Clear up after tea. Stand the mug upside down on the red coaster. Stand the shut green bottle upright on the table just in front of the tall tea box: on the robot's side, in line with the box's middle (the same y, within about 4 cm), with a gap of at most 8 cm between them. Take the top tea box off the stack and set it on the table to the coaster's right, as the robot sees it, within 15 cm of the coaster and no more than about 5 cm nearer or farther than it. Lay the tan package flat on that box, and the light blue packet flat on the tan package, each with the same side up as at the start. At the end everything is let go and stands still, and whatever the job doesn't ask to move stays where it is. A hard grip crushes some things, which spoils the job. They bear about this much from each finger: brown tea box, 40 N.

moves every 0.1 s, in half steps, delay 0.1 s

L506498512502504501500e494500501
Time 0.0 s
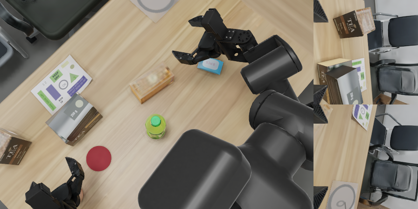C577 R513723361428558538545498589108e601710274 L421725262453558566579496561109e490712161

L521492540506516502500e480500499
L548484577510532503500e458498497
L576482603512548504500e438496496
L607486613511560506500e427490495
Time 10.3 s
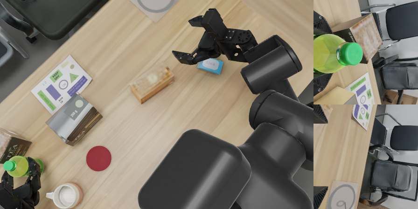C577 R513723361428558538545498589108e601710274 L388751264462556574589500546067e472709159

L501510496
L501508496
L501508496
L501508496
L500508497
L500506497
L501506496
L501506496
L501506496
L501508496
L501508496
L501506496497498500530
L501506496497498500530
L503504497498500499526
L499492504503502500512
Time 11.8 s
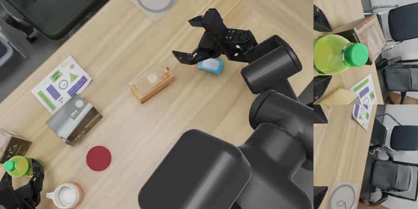C577 R513723361428558538545498589108e601710274 L388753263462558572589500547088e472709159

L497492503
L496494502
L499494502
L499496502
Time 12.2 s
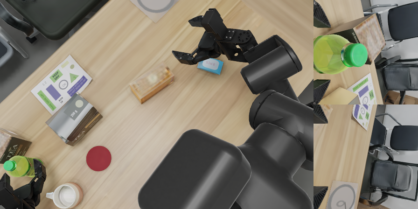C577 R513723361428558538545498589108e601710274 L388752263462557573589500546095e472709159

hold
hold
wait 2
R475502483500486500500 L507484485
R449504464500474497500 L517468470
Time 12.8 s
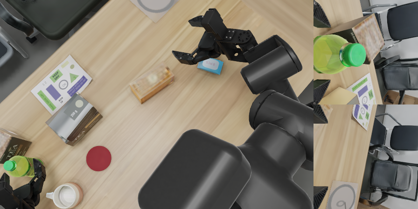C577 R512723361427558537544498590108e601710275 L389751263462557573589500546095e472709158

R454506468500476497500 L515472469
R450504467500474500500 L518472465
R443506462500472497500 L522464461497498500500
R451504465500476497500e511488550 L519466464
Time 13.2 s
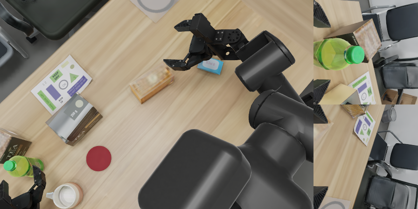C577 R502724354423559523527498596108e603708281 L392744257462557573589500546095e475707154

R449502464500474500500e507488552 L523470465
R447506464501470498500 L530474460
R452506467500474497500 L528480466
R450504467500476497500 L528492471494494495513
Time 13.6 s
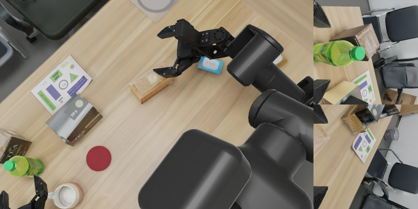C577 R492725346420560508508498600108e604706292 L396738250461557573589501546095e480704149

R442504461501472498500 L531500474491490492513
R450502467501474498500 L527498483492492494511
R451502465500474497500 L528506484492490491505
R443502462501470498500 L533512485490488490500
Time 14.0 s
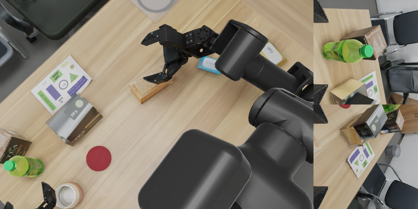C577 R482726339421561493490498599108e600705302 L402738245460563566586499552108e484705149

R450502467500474500500 L528508491491490492500
R451504468498476499500 L528510494491490492500
R443504462501472498500 L532514492490488490500
R451502468501474498500 L529510496492490491500
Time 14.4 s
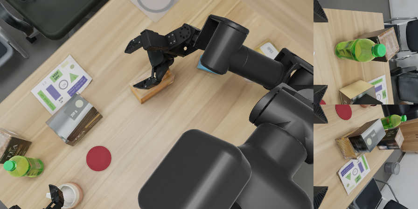C577 R471727332424562478471498596108e594703312 L407741242459571557581498559109e486708153

R451502468501474498500 L527508496491490492500e500518531
R444502465501472498500 L532514492489488491500e480500502
R451502468501476498500 L523512490491490492500
R450502470501476498500 L522516479488486490500
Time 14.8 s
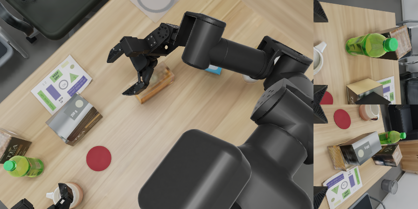C577 R461728324431562464453499588108e584702321 L414744241460577550576497565109e485711158

R442504463501472498500 L525520479486486489500
R447500467500474500500 L523518485489488491500e482494493
R448500466500474500500 L526520487490490490500e486492489
R448502468501474498500 L531522487489490488500
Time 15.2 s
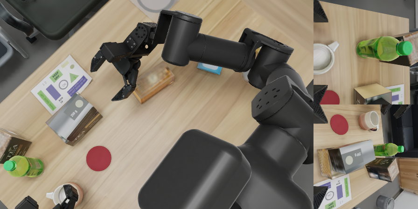C577 R450729317440563451436499577108e571700327 L419746237461584539569498573109e480709156

R451502468501476498500 L529522490488490490500
R470498483500488500500 L519514495492494494500e478474467
R476500485500490500500 L518512497497498495500e474468459
R475502483500488500500 L519510490493498497500
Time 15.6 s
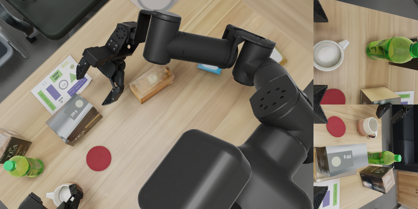C577 R444729312446564445428499569108e562698329 L422749236463587533565498576109e477707152

R474500481500488500500 L519510492494496495500
R480500486500490500500 L515510497497496495500e480478476
R483500489500492500500 L511508496e476472473
R486500491501494498500 L511506493496500499500
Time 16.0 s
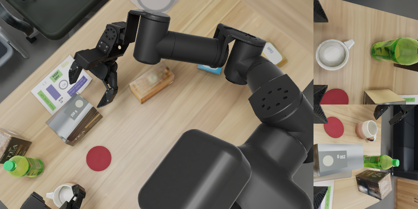C577 R440729309451564441423500564108e556697330 L425750235465589529562499578109e474703148

R488500490501494498500 L511506496496498499500
R489500491500494500500 L510506498497498497500
R489500491 L508504499e482482488
R488500493500496500500 L507504498497498497500e477478484
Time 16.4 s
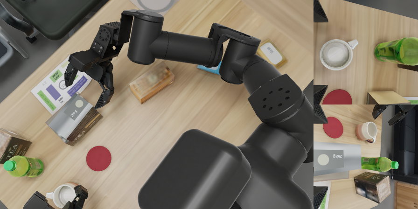C577 R437729308453564439421500561108e552697330 L426751235466590527561500579109e472701146

R492500494 L508504496
R497500497 L507502501
hold
hold
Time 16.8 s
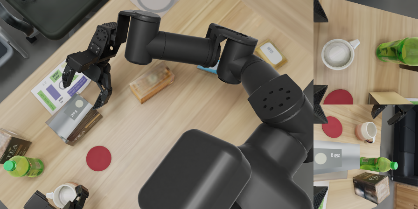C577 R436729307454564438420500560108e550697329 L427751234466591525560501580109e469699145

hold
R488520483 L492526507
R477542468 L483550515
R474554459 L482560516
R476554460 L483558517e495512516
R479544465 L486550514e494508513
